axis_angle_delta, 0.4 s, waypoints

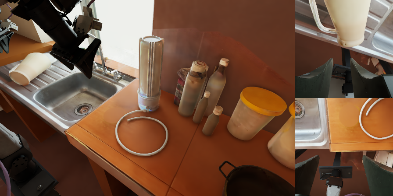R 272 -279 264, 48 -2 -88, -3 -100 1, 87. L 276 410 157, 20 2 -98, 41 -91 6, 34. Camera 28 -679 501, 66 39 -64, 53 -84 4

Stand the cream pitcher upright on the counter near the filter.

left position: -0.3 5.8 -5.6; rotation: -0.26 0.41 0.87 13.1; gripper: 3.4
